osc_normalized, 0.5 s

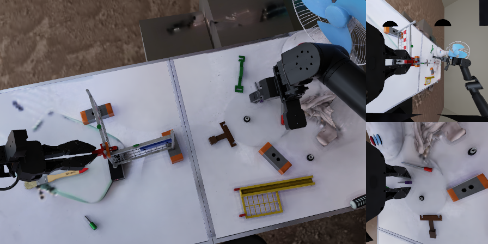R 512 -363 23, 23 -2 -97, 11 99 1, 32. L 462 160 175, -2 -86 -51, -100 2 1, 13. Camera 150 21 1112, 32 -11 -94, -33 -94 0

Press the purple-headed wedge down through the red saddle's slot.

[0.008, 0.005, -0.034, 0.000, -0.008, 0.003, 1.00, 0.000, 0.000, 0.000, 0.000, 0.000, 0.000, 1.00]
